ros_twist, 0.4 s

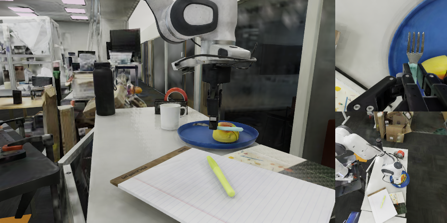R 558 -340 64, -2 1 -100, 88 47 -2, 16. Camera 34 -698 238, 68 70 -22, 72 -70 0

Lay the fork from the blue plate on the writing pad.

twist: {linear: {x: -0.001, y: 0.001, z: 0.001}, angular: {x: 0.00, y: 0.00, z: 0.00}}
gripper: {position: 0.000}
